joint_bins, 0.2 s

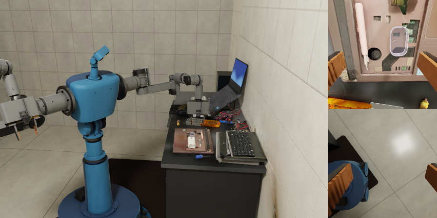R joints -102 0 112 -71 131 29, 263 -492 321, 38 -1 -93, -2 -100 0, 68. L joints -21 27 -89 -95 99 27, 440 504 107, 0 0 -100, -80 -60 0, 68. Base. Head 36 52. Camera 1409 -946 834, -62 71 -34, 76 66 0

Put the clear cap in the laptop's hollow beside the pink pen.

128 128 128 128 128 128 255 123 131 134 126 133 131 255 128 128 128 128 128
